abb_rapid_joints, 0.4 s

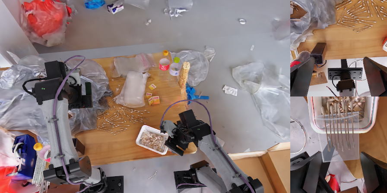R joints 15 54 37 -55 -24 -43, 148 -141 81, 17 47 -87, 89 -46 -7, 67. L joints 11 86 111 -88 6 9, 275 271 305, 46 -1 -89, 0 -100 1, 87. Camera -126 12 953, 55 -2 -84, -7 -100 -2
T_ROB_R: MoveAbsJ [15.1,53.7,37.0,-55.1,-24.1,-42.6], vmax, fine, tool0;
T_ROB_R: g_MoveTo 66.6;
T_ROB_L: MoveAbsJ [10.7,85.8,111.1,-88.0,5.7,9.4], vmax, fine, tool0;
T_ROB_L: g_MoveTo 87.0;

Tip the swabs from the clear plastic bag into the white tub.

T_ROB_R: MoveAbsJ [15.7,51.2,35.7,-50.5,-24.1,-41.6], vmax, fine, tool0;
T_ROB_R: g_MoveTo 56.0;
